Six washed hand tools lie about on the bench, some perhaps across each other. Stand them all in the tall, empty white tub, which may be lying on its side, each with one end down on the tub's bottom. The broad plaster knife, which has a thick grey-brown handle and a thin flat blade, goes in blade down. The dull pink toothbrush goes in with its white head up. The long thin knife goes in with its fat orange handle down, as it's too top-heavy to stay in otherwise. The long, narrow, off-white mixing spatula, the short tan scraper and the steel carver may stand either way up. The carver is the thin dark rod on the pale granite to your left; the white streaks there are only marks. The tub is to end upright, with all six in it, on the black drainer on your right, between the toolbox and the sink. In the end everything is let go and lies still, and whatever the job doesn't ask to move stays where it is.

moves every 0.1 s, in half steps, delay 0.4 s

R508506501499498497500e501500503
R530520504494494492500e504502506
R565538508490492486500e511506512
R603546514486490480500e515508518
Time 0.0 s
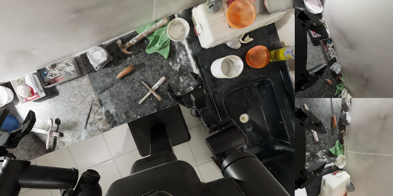C596 R530681258461557572587499549103e591610140 L368650225507558581600496494103e434643142

R633548514480490478500e518508521
R655534516478496478500e521508524
R669520512476502479500e521506524
R666502509475506485500e521506524
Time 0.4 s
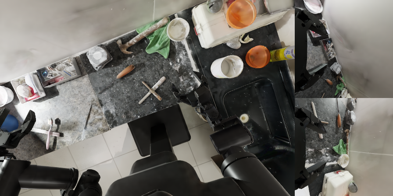C596 R541688257461566564584497555103e593610142 L368650225507558581600496494103e434643142

R654484507481510489500e518504521
R630474503486512493500e516502516
R598474498489510496500e511500512
R561480500494508498500e507502509
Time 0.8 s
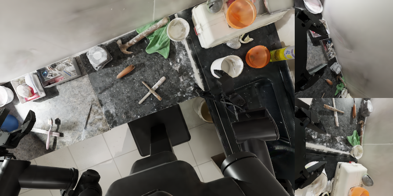C596 R572694258469582549582497557103e597611146 L368650225507558581600496494103e434643142

R528490503e502502505
R506498502
hold
hold
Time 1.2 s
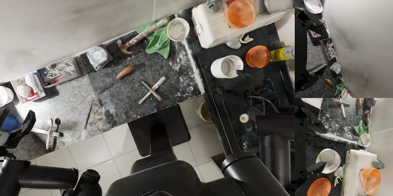C596 R592689257474586543586500551103e599612149 L368650225507558581600496494103e434643142

hold
R497516509499500502460
R492532516499500502460
R486540521500500500460
R485540520500498500460
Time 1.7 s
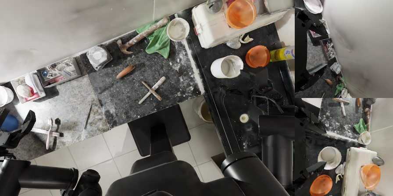C596 R593689257475586543586500551103e599612150 L368650225507558581600496494103e434643142

R489524513500498500474e515502518
R494522513500500500484e516498516
R494524511500498500494
R490526509
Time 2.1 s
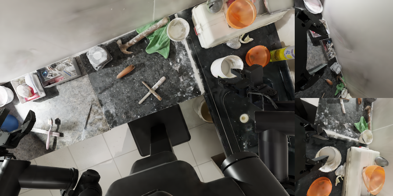C596 R591696260474587543586501551056e600615153 L368650225507558581600496494103e434643142

R493514508
R495512507
R497512508
R497514509
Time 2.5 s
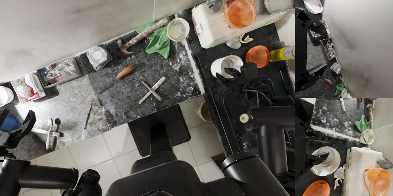C596 R590701263474586543586501551041e601616156 L368650225507558581600496494103e434643142

R497512509
R495512509
R495512507e509498511
R496508505501500498460e510496508
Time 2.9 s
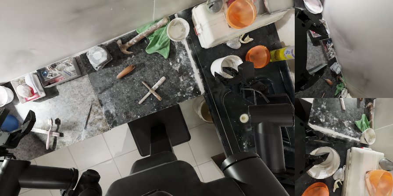C596 R589703264474586543586501551041e601617158 L368650225507558581600496494103e434643142

R500504500499500497460
R499502496498500499471
R498500499500500500490
R498500499500500500491
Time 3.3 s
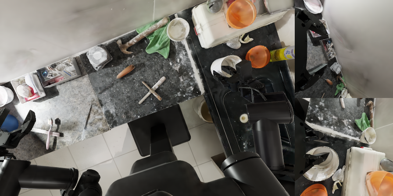C596 R588705266474586544586500551030e602618159 L368650225507558581600496494103e434643142

R498500499500500500491
R498500499500500500491
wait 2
R501480498
R500458500
R486430497502494501491
R471416492502488501491
R453424484501480498491
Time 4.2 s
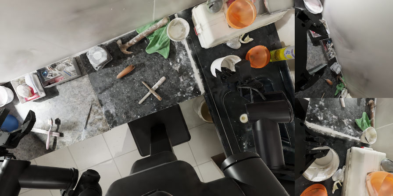C596 R588704265475587543586500551010e602617159 L368650225507558581600496494103e434643142

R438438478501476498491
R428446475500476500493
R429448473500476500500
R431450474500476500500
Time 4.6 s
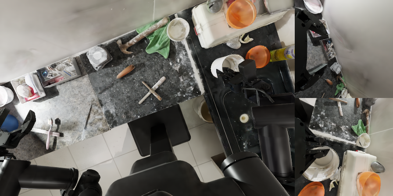C596 R582690263471587541582500557008e605613157 L368650225507558581600496494103e434643142

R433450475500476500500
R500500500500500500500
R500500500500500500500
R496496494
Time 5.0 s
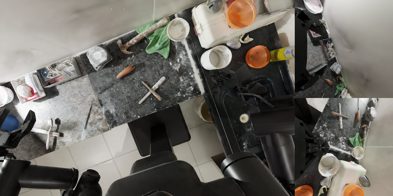C596 R567679258464586535571501570000e608608157 L368650225507558581600496494103e434643142

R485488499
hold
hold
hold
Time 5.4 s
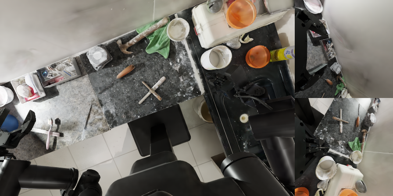C596 R563677257463586534568501573000e610607157 L368650225507558581600496494103e434643142

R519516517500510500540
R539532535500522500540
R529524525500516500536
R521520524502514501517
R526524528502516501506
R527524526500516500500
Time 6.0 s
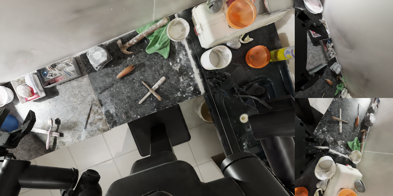C596 R568680259466587536573500568027e609609158 L368650225507558581600496494103e434643142

R516514516500510500500
R512510515500508500500
R514512515500508500500
R514512515500508500500
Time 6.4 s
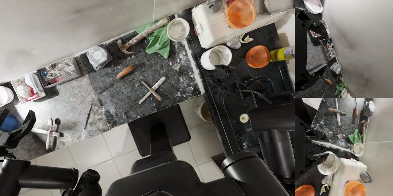C596 R573684264470587540580500560043e606613160 L368650225507558581600496494103e434643142

R511512512500508500500
R509510511501506503500
R507508509501506503500
R509508510500506500500
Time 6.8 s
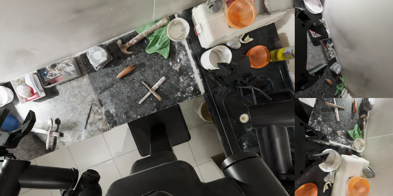C596 R576686267472587541583500556043e605616161 L368650225507558581600496494103e434643142

R509506510500506500500
R506504508
R503502503
hold
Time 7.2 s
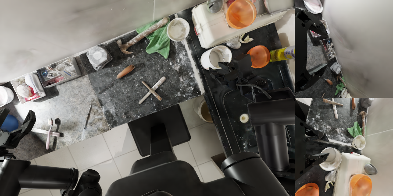C596 R577688268474587542585500553043e604618162 L368650225507558581600496494103e434643142

hold
hold
R495518509
R490534518
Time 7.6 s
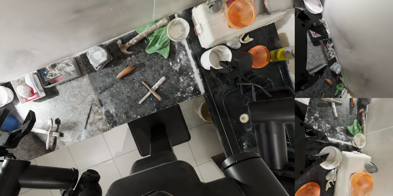C596 R578689269474587543586500551043e603619163 L368650225507558581600496494103e434643142

R486542521
R488540523
R491524514
R492520512
R493522514
R493524514
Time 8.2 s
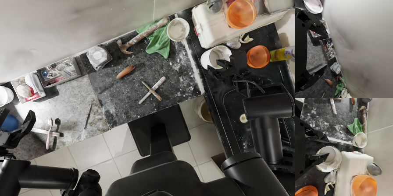C596 R576697272474587543586501551043e602621166 L368650225507558581600496494103e434643142

R496512511
R497510509
R497512509
R497514508
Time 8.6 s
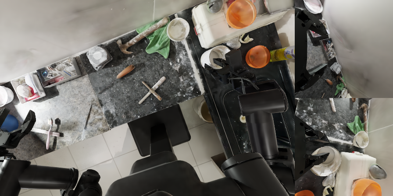C596 R575701274474587543586501551043e601623168 L368650225507558581600496494103e434643142

R497512509
R497512509
R497512509
R498506506501500498460
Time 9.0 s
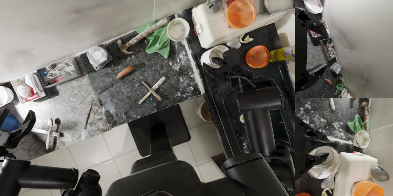C596 R574703276474587543586501551043e600624170 L368650225507558581600496494103e434643142

R499502504501500498460
R499500504500500500468
R501500503500500500488
R500500500500500500490
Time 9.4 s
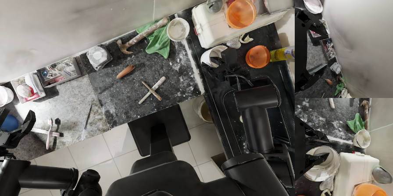C596 R574706277474587543586501551033e600625171 L368650225507558581600496494103e434643142

R500500500500500500490
R500500500500500500490
R500476500
R500454500
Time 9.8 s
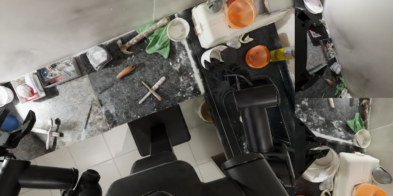C596 R573706277474587543586500551011e600625171 L368650225507558581600496494103e434643142

R488432498503494499490
R476422490503490499490
R451426477502482501490
R435436467502478501490
R428444463500476500490
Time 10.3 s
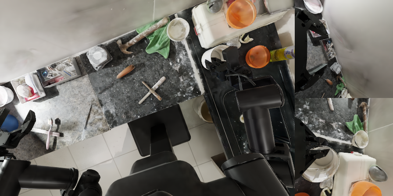C596 R572698276474587542586501552011e601624171 L368650225507558581600496494103e434643142

R428448463500474500490
R431448466501476498490
R434450464500478500490
R458468481502486501490
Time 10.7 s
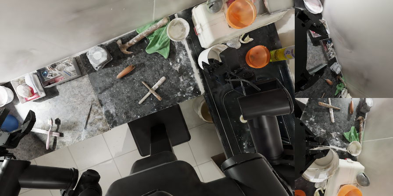C596 R561685271468587539578501563011e605621171 L368650225507558581600496494103e434643142

R487488495
hold
hold
R495502502499498502490e499502504
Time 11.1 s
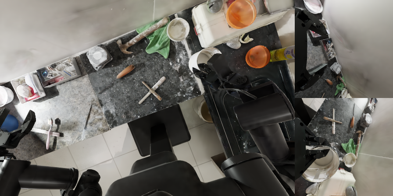C596 R549676264463586534568500574011e608619174 L368650225507558581600496494103e434643142

R475506504500494506490e492510506
R448510510501490511490e482522511
R419514508500484517490e471534515
R392516505501476522490e462540519
R372518496501468522490e454546524
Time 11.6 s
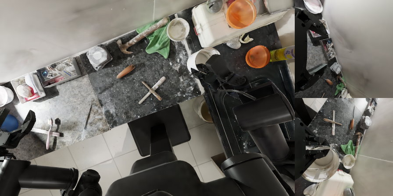C596 R547676265461586533566501575011e607620175 L368650225507558581600496494103e434643142

R351518484501460522490e445550532
R336514467504452520490e437550535
R328512447505442516490e433546540
R329512426504434512490e429544545
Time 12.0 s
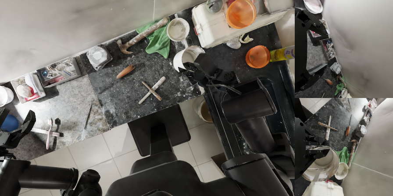C596 R528680265446580526552508585011e600627179 L368650225507558581600496494103e434643142

R339510408506430506490e426538549
R356510395508426501490e428532549
R379512390512424496490e430526550
R405516395514428490490e433518547
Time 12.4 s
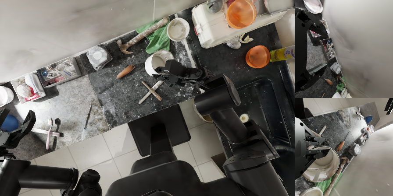C596 R495683255432573502513509599011e588636186 L368650225507558581600496494103e434643142

R432518402515432486490e439514542
R455518417516438484490e446508539
R473518438515450486490e457504532
R485512459512464489490e469502523
